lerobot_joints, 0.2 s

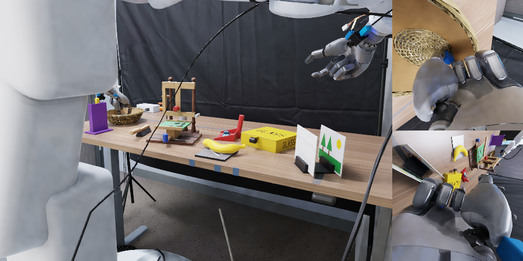R joints -103 -72 56 -85 40 -16 65, 407 -466 312, -8 91 -41, -69 25 68, 51, tips -50 -136 237, -49 -196 237, -20 -146 137, 1 -147 132, 19 -153 122. L joints 14 43 29 -30 66 -29 -2, 658 534 25, 11 10 -99, 98 16 12, 22, tips -32 154 231, -33 186 233, -8 146 136, 12 148 131, 31 154 121. Camera -554 -615 336, 85 48 -23, 50 -87 1
{"right_j1.pos": -103.3, "right_j2.pos": -72.0, "right_j3.pos": 55.9, "right_j4.pos": -84.9, "right_j5.pos": 40.2, "right_j6.pos": -15.7, "right_j7.pos": 64.5, "right_grip.pos": 54, "right_thumb_x.pos": -50.4, "right_thumb_y.pos": -136.3, "right_thumb_z.pos": 237.5, "right_index_x.pos": -48.7, "right_index_y.pos": -196.3, "right_index_z.pos": 237.4, "right_middle_x.pos": -20.3, "right_middle_y.pos": -145.7, "right_middle_z.pos": 137.0, "right_ring_x.pos": 0.6, "right_ring_y.pos": -146.8, "right_ring_z.pos": 132.2, "right_little_x.pos": 19.5, "right_little_y.pos": -153.4, "right_little_z.pos": 121.9, "left_j1.pos": 14.4, "left_j2.pos": 43.3, "left_j3.pos": 29.1, "left_j4.pos": -30.0, "left_j5.pos": 65.9, "left_j6.pos": -28.8, "left_j7.pos": -1.7, "left_grip.pos": 23, "left_thumb_x.pos": -32.3, "left_thumb_y.pos": 154.4, "left_thumb_z.pos": 230.9, "left_index_x.pos": -33.0, "left_index_y.pos": 186.1, "left_index_z.pos": 232.7, "left_middle_x.pos": -7.9, "left_middle_y.pos": 146.3, "left_middle_z.pos": 136.4, "left_ring_x.pos": 12.4, "left_ring_y.pos": 147.8, "left_ring_z.pos": 130.5, "left_little_x.pos": 31.0, "left_little_y.pos": 153.5, "left_little_z.pos": 120.7}

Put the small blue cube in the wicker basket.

{"right_j1.pos": -103.3, "right_j2.pos": -72.0, "right_j3.pos": 55.9, "right_j4.pos": -84.9, "right_j5.pos": 40.2, "right_j6.pos": -15.7, "right_j7.pos": 64.5, "right_grip.pos": 53, "right_thumb_x.pos": -50.4, "right_thumb_y.pos": -136.3, "right_thumb_z.pos": 237.5, "right_index_x.pos": -48.8, "right_index_y.pos": -196.7, "right_index_z.pos": 237.5, "right_middle_x.pos": -20.3, "right_middle_y.pos": -145.7, "right_middle_z.pos": 137.0, "right_ring_x.pos": 0.5, "right_ring_y.pos": -146.8, "right_ring_z.pos": 132.2, "right_little_x.pos": 19.5, "right_little_y.pos": -153.4, "right_little_z.pos": 121.9, "left_j1.pos": 13.8, "left_j2.pos": 43.1, "left_j3.pos": 29.2, "left_j4.pos": -29.6, "left_j5.pos": 66.0, "left_j6.pos": -29.0, "left_j7.pos": -1.4, "left_grip.pos": 0, "left_thumb_x.pos": -32.3, "left_thumb_y.pos": 154.3, "left_thumb_z.pos": 230.9, "left_index_x.pos": -33.1, "left_index_y.pos": 186.3, "left_index_z.pos": 232.8, "left_middle_x.pos": -7.9, "left_middle_y.pos": 146.3, "left_middle_z.pos": 136.3, "left_ring_x.pos": 12.4, "left_ring_y.pos": 147.8, "left_ring_z.pos": 130.5, "left_little_x.pos": 31.0, "left_little_y.pos": 153.5, "left_little_z.pos": 120.7}
